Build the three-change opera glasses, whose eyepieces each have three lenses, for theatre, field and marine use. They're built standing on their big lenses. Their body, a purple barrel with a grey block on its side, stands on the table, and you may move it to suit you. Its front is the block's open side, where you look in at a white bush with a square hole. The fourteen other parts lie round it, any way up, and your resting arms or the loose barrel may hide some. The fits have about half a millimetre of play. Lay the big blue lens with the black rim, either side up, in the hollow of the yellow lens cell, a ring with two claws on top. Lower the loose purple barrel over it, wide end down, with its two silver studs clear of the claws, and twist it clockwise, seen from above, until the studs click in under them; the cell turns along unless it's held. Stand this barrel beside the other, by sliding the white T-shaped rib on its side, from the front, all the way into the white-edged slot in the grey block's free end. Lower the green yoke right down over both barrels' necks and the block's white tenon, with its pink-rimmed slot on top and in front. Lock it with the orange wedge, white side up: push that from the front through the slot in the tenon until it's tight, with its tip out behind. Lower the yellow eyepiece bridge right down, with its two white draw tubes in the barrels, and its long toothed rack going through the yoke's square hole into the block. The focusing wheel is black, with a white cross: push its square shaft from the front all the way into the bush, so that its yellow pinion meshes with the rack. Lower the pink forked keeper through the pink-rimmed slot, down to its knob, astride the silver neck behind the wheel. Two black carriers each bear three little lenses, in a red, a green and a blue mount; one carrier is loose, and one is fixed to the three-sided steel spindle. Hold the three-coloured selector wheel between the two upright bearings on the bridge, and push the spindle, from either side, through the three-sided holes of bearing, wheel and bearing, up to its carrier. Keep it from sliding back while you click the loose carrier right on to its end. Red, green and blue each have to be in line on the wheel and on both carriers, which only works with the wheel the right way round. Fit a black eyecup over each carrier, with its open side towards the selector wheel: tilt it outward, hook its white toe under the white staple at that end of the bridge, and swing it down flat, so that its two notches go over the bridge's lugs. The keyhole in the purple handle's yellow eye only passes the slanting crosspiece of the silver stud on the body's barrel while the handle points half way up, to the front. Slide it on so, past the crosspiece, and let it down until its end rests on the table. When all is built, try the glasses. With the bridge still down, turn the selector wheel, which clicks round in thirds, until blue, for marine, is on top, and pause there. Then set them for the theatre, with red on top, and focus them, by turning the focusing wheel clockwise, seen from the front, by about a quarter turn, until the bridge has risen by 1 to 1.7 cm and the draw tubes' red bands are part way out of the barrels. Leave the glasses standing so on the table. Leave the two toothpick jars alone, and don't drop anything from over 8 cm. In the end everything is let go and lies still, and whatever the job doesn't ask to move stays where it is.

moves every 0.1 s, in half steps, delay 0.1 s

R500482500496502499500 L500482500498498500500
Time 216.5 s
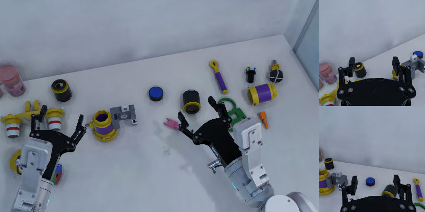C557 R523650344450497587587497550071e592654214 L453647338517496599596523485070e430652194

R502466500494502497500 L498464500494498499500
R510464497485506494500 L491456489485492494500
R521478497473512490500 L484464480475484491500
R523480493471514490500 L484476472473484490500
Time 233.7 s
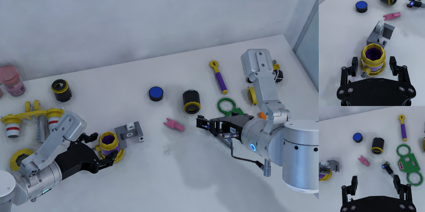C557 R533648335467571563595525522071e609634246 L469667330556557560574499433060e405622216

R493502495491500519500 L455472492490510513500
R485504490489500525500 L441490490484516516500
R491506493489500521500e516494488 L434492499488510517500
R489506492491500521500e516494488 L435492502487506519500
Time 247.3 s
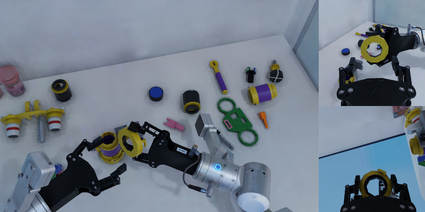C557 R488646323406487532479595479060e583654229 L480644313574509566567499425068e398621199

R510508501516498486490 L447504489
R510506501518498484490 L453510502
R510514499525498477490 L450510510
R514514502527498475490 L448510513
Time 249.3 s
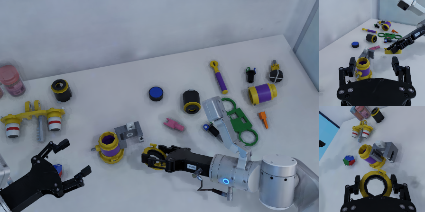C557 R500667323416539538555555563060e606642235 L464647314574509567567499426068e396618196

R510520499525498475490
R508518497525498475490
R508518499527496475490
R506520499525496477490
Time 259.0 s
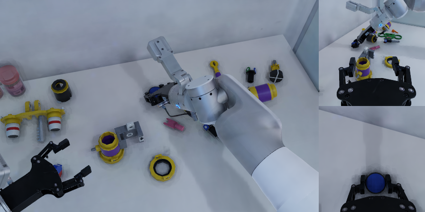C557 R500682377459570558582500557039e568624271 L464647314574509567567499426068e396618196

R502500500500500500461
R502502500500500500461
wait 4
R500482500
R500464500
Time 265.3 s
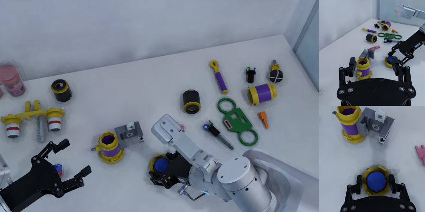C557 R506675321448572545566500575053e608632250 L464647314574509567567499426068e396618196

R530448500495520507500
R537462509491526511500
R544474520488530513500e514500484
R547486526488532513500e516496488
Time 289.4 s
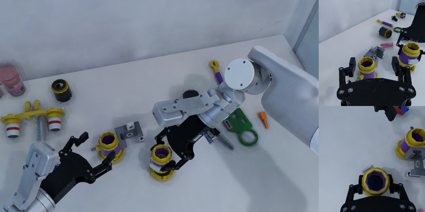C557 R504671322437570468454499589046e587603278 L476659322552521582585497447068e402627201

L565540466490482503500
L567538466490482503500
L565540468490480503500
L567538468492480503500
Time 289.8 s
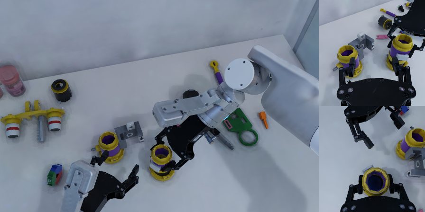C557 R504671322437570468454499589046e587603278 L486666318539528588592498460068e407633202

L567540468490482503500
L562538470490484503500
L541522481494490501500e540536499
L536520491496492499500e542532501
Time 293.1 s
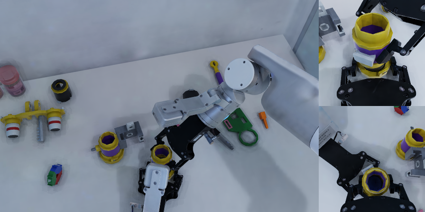C557 R504671322437570468454499589046e587603278 L505684323515539591599500483060e434649212

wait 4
R502506500498500498490
R506510501
R504508501
hold
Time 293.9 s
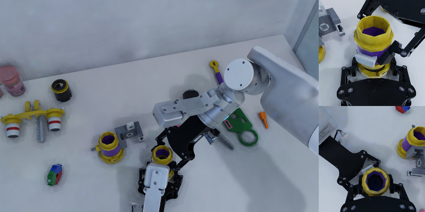C557 R505672322437571467454500589046e586603278 L505684323515539591599500483060e434649212

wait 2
R502502500
R502504500
R500506500
R500506502
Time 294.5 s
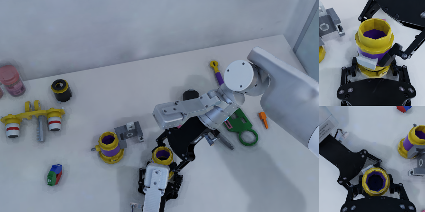C557 R505673321437571467453500589046e586603278 L505684323515539591599500483060e434649212

R500506502e495488505
R500506500e493484505
R502508500
R500510502
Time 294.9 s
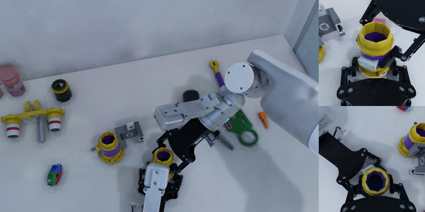C557 R505674321437571467454500589046e586602279 L505684323516539591599500483060e434649212

R500510502
R498508500
R498506500
R500506500
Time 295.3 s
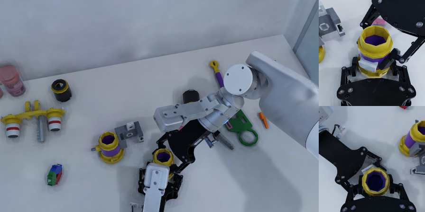C557 R505675322437571467454500589046e585602279 L505684323516539591599500483060e434649212

R500506500e494488503
R500506500e494488503
R500500500500500500490
hold
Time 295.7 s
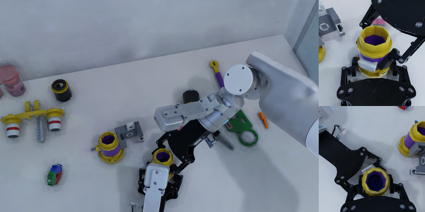C557 R505675322437570467454500589046e585601279 L505684323515539591599500483060e434649212

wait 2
R502498500500502498490
R502496500501502494490
R502496498
hold
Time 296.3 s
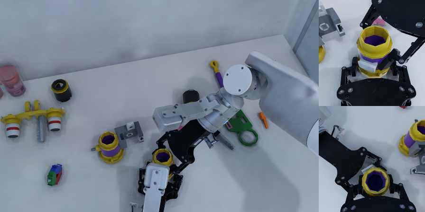C557 R505675321438571468455501589046e585600279 L505684323515539591599500483060e434649212

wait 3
R502502502
R500506502
R500508500
R500508500
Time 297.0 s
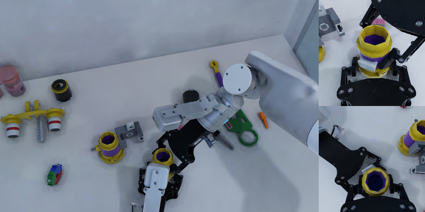C557 R505675322438571468455501589046e585600279 L505684323516539591599500483060e434649212

R500506500
R500506500
R500500500
hold
hold
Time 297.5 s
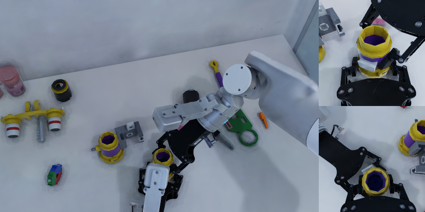C557 R505675322438571468455501589046e584600279 L505684323516539591599500483060e434649212

hold
R500500500500496500490
R500500502500492500490
R497500504500490500490
R497498504500490500490
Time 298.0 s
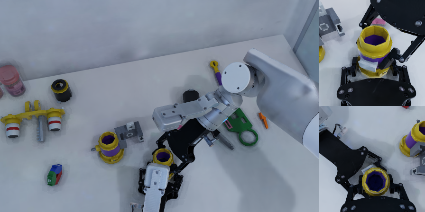C557 R505675322440571464450501587046e582601280 L505684323516539591599500483060e434649212

R497496504500490500490
R499496504500490502490
R497498504
hold
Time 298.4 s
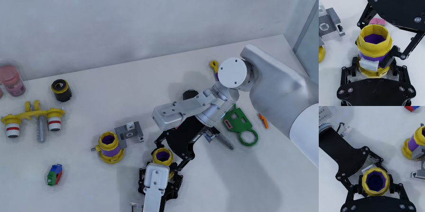C557 R505675322441571460445501584046e577601280 L505684323515539591599500483060e434649212

R500498502
R500496502
R500496502
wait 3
R500502502500504500490
R500506502500506500490
R499504504502508500490
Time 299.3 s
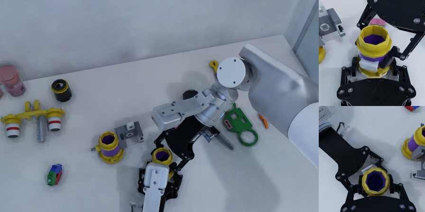C557 R505675322441571461446501584046e577601280 L505684323515539591599500483060e434649212

R499504504502510500490
R501506504
R501508504e496492501
R501506504e494490503
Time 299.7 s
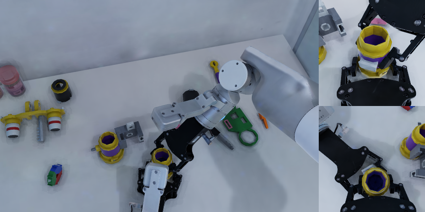C557 R504675322439570464449501586046e579600280 L505684323515539591599500484060e434649212

R500500500500500500490
R500500500
hold
hold
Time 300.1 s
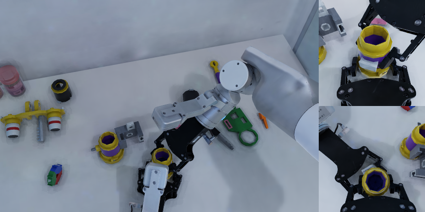C557 R504675322439570464449501586046e579598281 L505684323515539591599500484060e434649212

hold
R500500502500504498490
R501496506501510496490
R501496506500506498490
R501496504
R499498504
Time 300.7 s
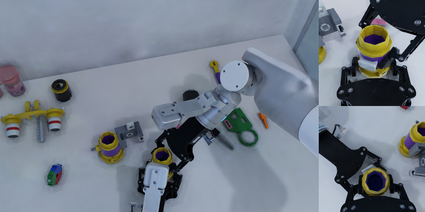C557 R505675322439571465452502588046e580598280 L505684323515539591599500483060e434649212

hold
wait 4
R499502504502498498490
R499506506502494498490
R501508506
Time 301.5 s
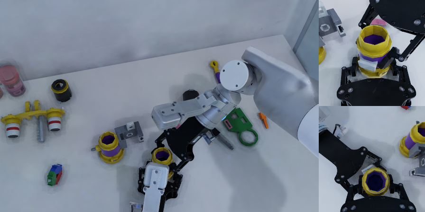C557 R504675322440571463449501586046e579598281 L505684323515539591599500483060e434649212

R501510506
R501508506
R500500500500500500490
hold
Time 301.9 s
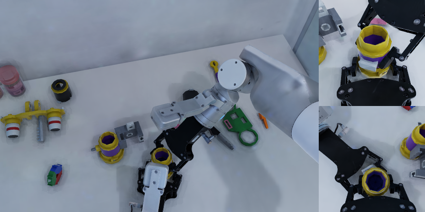C557 R504675322440571463448501586046e578598281 L505684323515539591599500484060e434649212

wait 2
R500498502502504500490
R499496504502506500490
R499496504
R499496504
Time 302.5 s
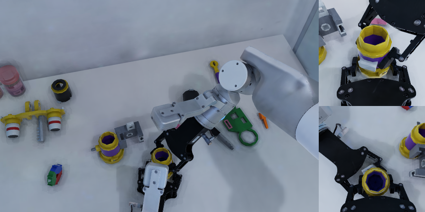C557 R504675322439571464450501587046e579598281 L505684323515539591599500484060e434649212

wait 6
R499502504
R499506504
R499508504
R499508504
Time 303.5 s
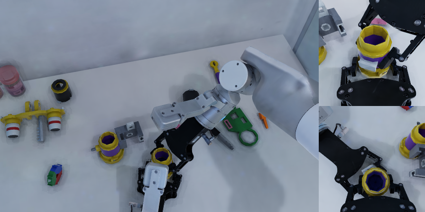C557 R504675322439571464450501586046e579598281 L505684323515539591599500484060e434649212

R499506504
R500500500500500500490
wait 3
R500500502500504500490
R500500502500508498490
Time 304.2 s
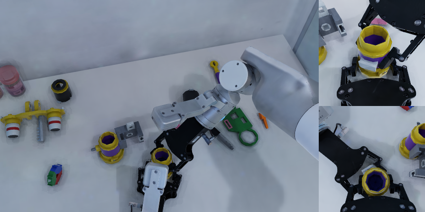C557 R504675322439571465451501587046e580598280 L505684323515539591599500484060e434649212

R500498502500510498490
R499498504502510500490
R501498504502510500490
R501496504500510498490
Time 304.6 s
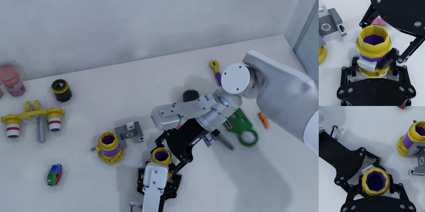C557 R504675322437571469456501590046e583597280 L505684323515539591599500484060e434649212

R501496504500506498490
R499496504
R499498504
R499498504
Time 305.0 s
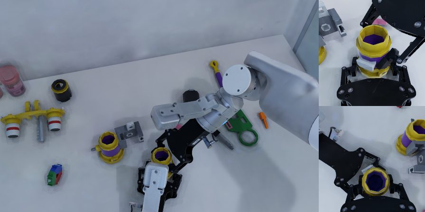C557 R504675322437571470458501591046e585596280 L505684323515539591599500484060e434649212

R499498504
R499498504
R499498504
R499498504
R499502504
R501506506
R501506506
R501508506
R501506506
R501506506
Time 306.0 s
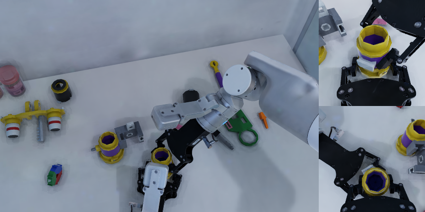C557 R504675322437571469458501591046e586596280 L505684323515539591599500484060e434649212

R501506506
R501506506
R501506506
R501506506
R501506506
R501506506
R500504502500514500490
R500502500500526500490
R504502501500532500490 L504498499
R504502501500532498490 L504498499
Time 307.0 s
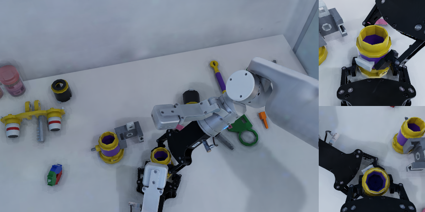C557 R504675322432571479472502596046e592595278 L504684323515539591599500484060e434649212

R502502500500532498490 L504498499
R502502498500532500490 L504498499
R504502499500532500490 L504500499
R504502499500530500490 L504500499
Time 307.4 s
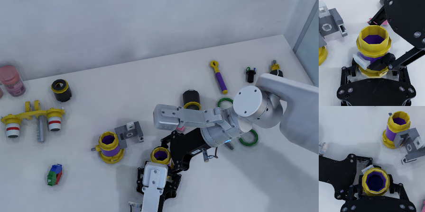C557 R503675323429571497498502600046e602594274 L504684324515539591599500484060e434649212

R502502498500530498490 L504500499
R502502498500532498490 L504500499
R502502498500530500490 L504500499
R504502499500530500490 L504500499
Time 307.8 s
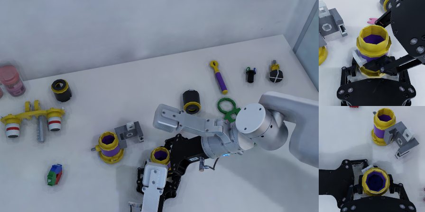C557 R503675323431571513521502598046e607595271 L504684324515539591599500484060e434649212

R504504497500518500490e518516486 L504500499
R503502496e509512493 L504500499
hold
hold
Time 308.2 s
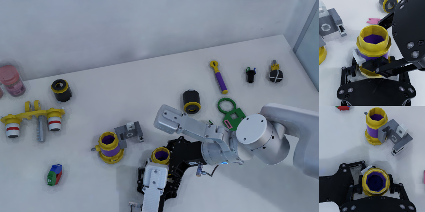C557 R504675323432571517526502597046e609596270 L505684323515539591599500484060e434649212

hold
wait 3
L502500498500500500514
L502500498500500500512
L502500498500500498509
